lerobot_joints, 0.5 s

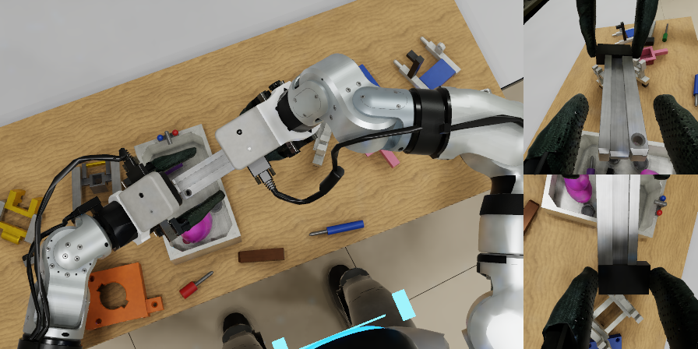R joints -93 -46 65 0 31 50 64, 319 -12 199, 17 39 -90, 95 17 25, 39. L joints -52 79 -45 -8 -57 6 -48, 297 69 199, 27 -90 -34, -95 -18 -26, 50. Camera 85 78 951, 24 -10 -97, -38 -92 0
{"right_j1.pos": -92.6, "right_j2.pos": -45.6, "right_j3.pos": 64.8, "right_j4.pos": 0.0, "right_j5.pos": 30.6, "right_j6.pos": 50.2, "right_j7.pos": 64.2, "right_grip.pos": 52, "left_j1.pos": -51.9, "left_j2.pos": 79.2, "left_j3.pos": -45.3, "left_j4.pos": -8.5, "left_j5.pos": -56.8, "left_j6.pos": 6.1, "left_j7.pos": -48.1, "left_grip.pos": 67}

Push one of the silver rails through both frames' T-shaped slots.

{"right_j1.pos": -93.7, "right_j2.pos": -45.4, "right_j3.pos": 64.2, "right_j4.pos": -0.6, "right_j5.pos": 30.4, "right_j6.pos": 50.0, "right_j7.pos": 64.0, "right_grip.pos": 0, "left_j1.pos": -52.4, "left_j2.pos": 78.0, "left_j3.pos": -45.8, "left_j4.pos": -8.9, "left_j5.pos": -55.8, "left_j6.pos": 6.8, "left_j7.pos": -47.2, "left_grip.pos": 68}
